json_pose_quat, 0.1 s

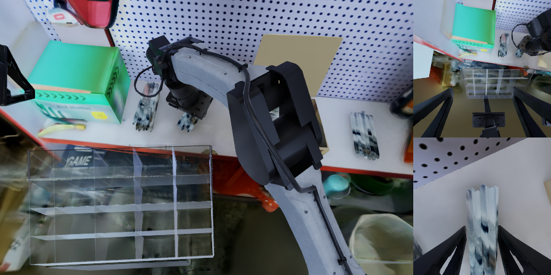R 469 2 21, 29 -18 -94, -52 -85 0, 55. L 279 275 312, 45 0 -89, 1 -100 1, 98. Camera 56 -3 550, 51 -4 -86, -5 -100 2
{"right": {"position": [0.469, 0.002, 0.021], "rotation": [0.048, 0.948, -0.268, 0.165], "gripper": 0.055}, "left": {"position": [0.279, 0.275, 0.312], "rotation": [0.004, 0.973, 0.008, 0.232], "gripper": 0.098}}

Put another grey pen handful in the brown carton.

{"right": {"rotation": [0.047, 0.948, -0.269, 0.165], "gripper": 0.046}}
